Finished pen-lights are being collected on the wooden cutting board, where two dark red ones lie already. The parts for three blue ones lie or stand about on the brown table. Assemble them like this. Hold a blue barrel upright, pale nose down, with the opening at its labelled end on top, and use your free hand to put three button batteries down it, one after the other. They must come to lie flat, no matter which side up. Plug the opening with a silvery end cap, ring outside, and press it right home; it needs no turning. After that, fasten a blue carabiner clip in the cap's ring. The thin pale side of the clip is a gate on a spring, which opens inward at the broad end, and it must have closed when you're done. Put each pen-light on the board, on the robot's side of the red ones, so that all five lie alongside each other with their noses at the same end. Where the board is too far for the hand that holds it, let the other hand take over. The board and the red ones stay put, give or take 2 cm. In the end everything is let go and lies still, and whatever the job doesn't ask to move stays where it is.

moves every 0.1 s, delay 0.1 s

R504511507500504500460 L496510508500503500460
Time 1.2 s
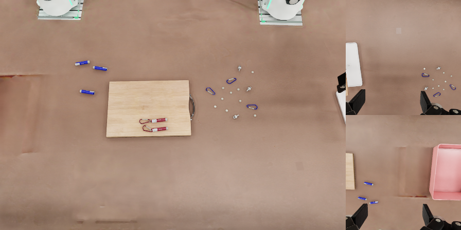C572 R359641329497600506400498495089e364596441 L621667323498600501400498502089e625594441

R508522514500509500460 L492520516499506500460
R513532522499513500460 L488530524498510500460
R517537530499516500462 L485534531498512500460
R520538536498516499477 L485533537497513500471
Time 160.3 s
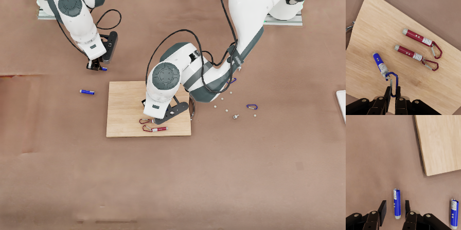C572 R424749389500600500479500402035e384594452 L484738344489598517414499449012e579642407

R498507499500498500500 L470518488501474499490
R496514500500496500500 L469520487500473499490
R496514500500496500500 L477517488499481500490
R495517499499497501500 L478517488499481500490
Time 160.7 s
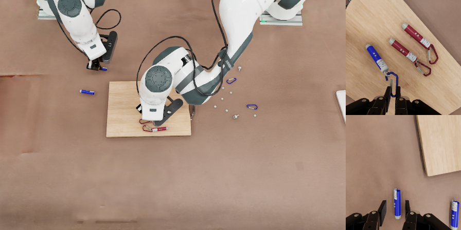C572 R424750389501600501481501402035e385594452 L476742342486598516429501430012e574650408

R496518498 L481516488499480500490
R497517496 L485513488499482500490
R497516496 L486513488499482500490
R497514495 L488512489499482500490
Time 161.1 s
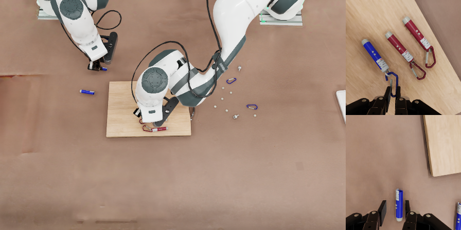C572 R423752390500600502483501402035e388595452 L472745341484598513441501419012e571655409

R497512494 L489511489499483500490
R498510493 L491510491499486500490
R499510493 L492509491499485500490
R499510493 L492509490499482500490
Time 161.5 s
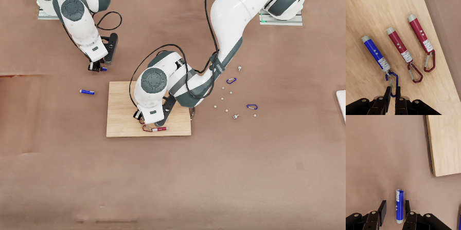C572 R423755390499600501483501401035e391596451 L469748339482598510455501411012e570658409

R499510493 L493508491499483500490
R499510493 L494507492499484500490
R499509492 L495507493499485500490
R499508492 L497506494500489500490
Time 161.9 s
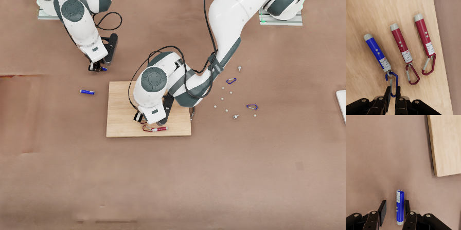C572 R422756391500600501483501401035e392597451 L467749338480598507470500405012e569659410

R500507492 L499506496500493499490
R500506492 L500505497500496499490
R500506492 L500505497
R499506493 L500505497
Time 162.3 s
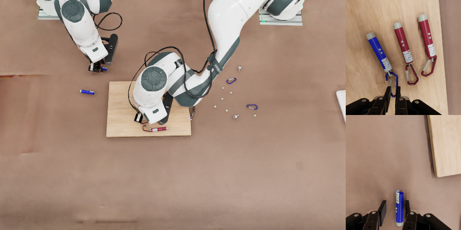C572 R423756390500600501483501401035e393597450 L466749337480598506475501403012e569660410

R499505495 L500505497
R500503497 L500504497
L499502497
L498501498
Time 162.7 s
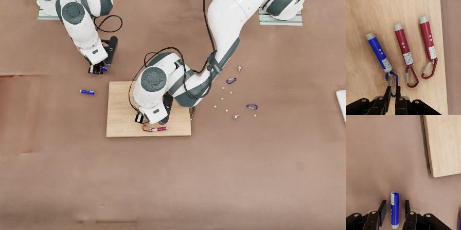C572 R422758388500600500483500401035e395598449 L467750337480598505477501403012e569660410

L499500499
hold
hold
hold
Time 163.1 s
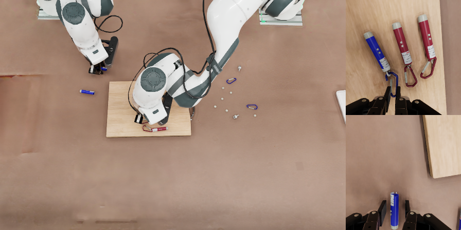C572 R422758388500600500483500401035e395599449 L466751336480598505477500403012e568661410

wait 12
R500499501500500500466 L500500502
R500499501500500500466 L499501504
R499499501500500500467 L498502506
R498500502501500500482 L498503508
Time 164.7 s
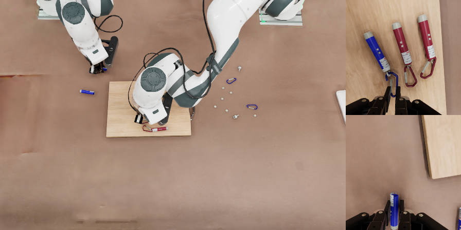C572 R423758388500600499483499401016e394598449 L466751336480598505477500403012e568661410

R498487502501500500488 L498503508
R498474502501500500488 L499502506
R502460504501500500488 L499501504
R509449507501500498490 L499500503
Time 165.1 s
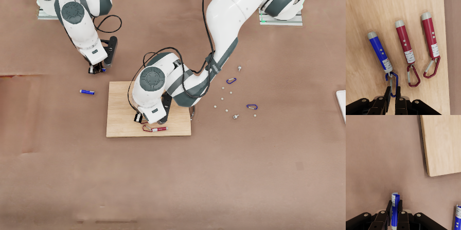C572 R422756387498600499484499401013e392597450 L466751338480598505477501403012e568661410

R511455511501501497490 L499500503
R511466513501498489490 L500500503500500500514
R509478512499494484490 L500500503500500500513
R508487510498490480490 L501500502500500500513
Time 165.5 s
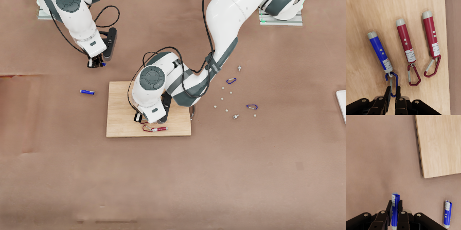C572 R425744388503600499485500401013e378593453 L465751338480598505477500403017e568661411

R511491509498489477490
R514492509498488476490 L500485499
R518492508499488477490e451506478 L500471498
R521492508499488476490e438512468 L502461499499508499500
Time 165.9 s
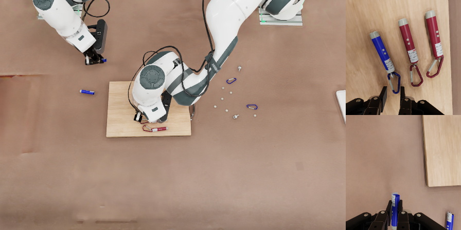C572 R426742390524597499496500400013e367592452 L465751339480598505477500403025e568659411

R524493510501488475490 L506457501500517497500
R526493514503488472490 L516464504499524496500
R527493515505488471490 L521473504499529496500
R529491513506488471490 L531488504498530496500
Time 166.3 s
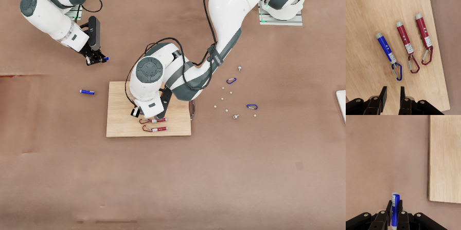C572 R429742391540592502508499400013e355594445 L466740340482598507468501405025e569654411

R529490511506488471490 L541498507498531496500
R529489509506488472490 L548504509498531496500
R529488507506487472490 L552504511497531496500
R528487504506487473490 L552502513496531496500
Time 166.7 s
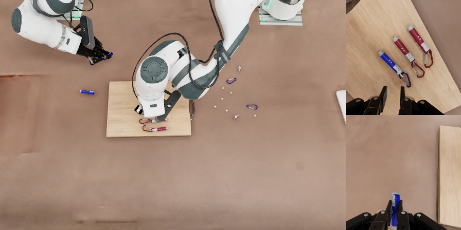C572 R435741396563577515521501402013e332607433 L476738341487599510441501419025e573645411

R527487502506487474490 L551501515496532496500
R526488501507487474490 L550501516496532497500
R524489501507487475490 L549501515495532498500
R523490501508487476490 L548501513495532498500
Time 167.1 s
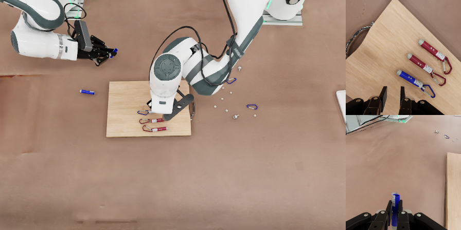C572 R441739398577558528533502406013e319622426 L490740345493599510421501438025e580633412

R522491501509487477490 L548501512495533498500
R521492501509487477490 L547500512495533499500
R520493501509487478490e487566473 L545499511494533499500
R519494501510486478490 L544499511494532500500
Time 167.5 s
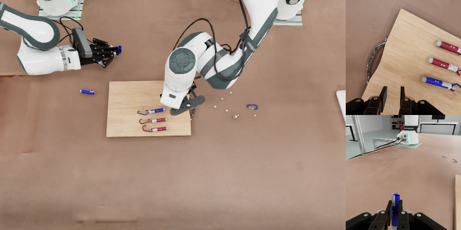C572 R446737400583536542545502411013e313637419 L505742349498600508407501463025e587624414

R519494502511486479490 L544498511494532500500
R518496502512487479490 L543498511494533500500
R517498502512487480490 L542497510494533500500
R521501508508490485490 L541497510494533501500
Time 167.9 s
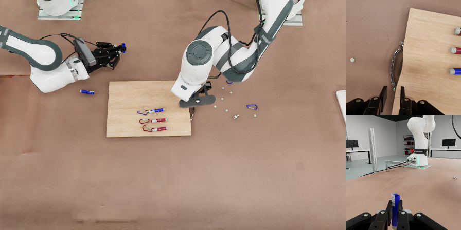C572 R451735402582511556556503417013e312654412 L519744353500600505401501490025e594615417

R526503513504493491490 L540496509494533501500
R525503515500495496490 L540496509494533501500
R519502516498496499490 L540496508493533501500
R510503509497497501490 L539496508493533502500
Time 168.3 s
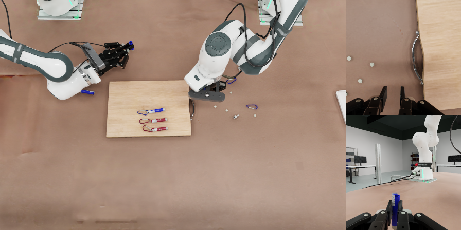C572 R459736406580497560560503420013e316666406 L533746356500600502402500518025e601609421

R503503503496498501490 L538495508494534502500
R499502500496499501490 L537495507494534502500
R498502498496499501490 L537494506494534502500
R498501498496499501490 L536494505493534503500
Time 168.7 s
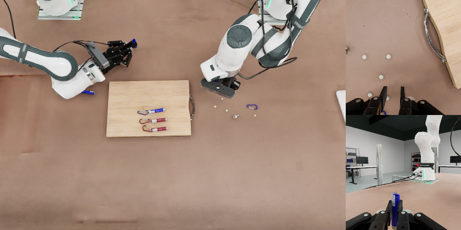C572 R461736408579497561561502421013e318667405 L546747360498600498410499544025e607603426

R498501499497499501490 L535494506493533503500
R498500499497499501490 L528495504494530503500
R499498498 L521496503495527503500
R499497498 L511502499496521502500
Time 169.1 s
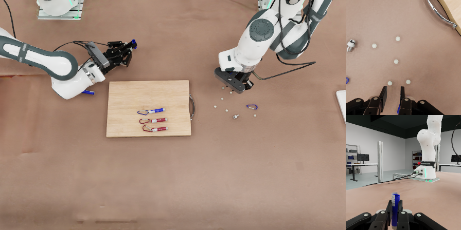C572 R460737408578499562562500422013e318667405 L560749364494600496426499567025e613600430

R499497498 L503506497497516502500
R499498499 L495505494497511502500
L490507491497509501500
L488509488497508501500
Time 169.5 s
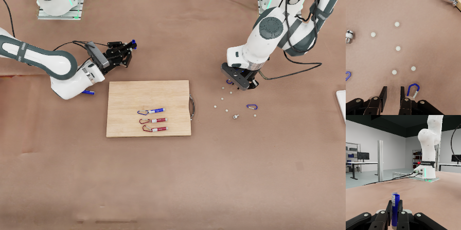C572 R460736407578500562562499422013e317667405 L565752367493600495433499574025e615599431

R500499502 L487509487498507501500
R500499502 L486511487498506501500
R500499502 L484512487498505501500
R500499502 L483512487498505502500
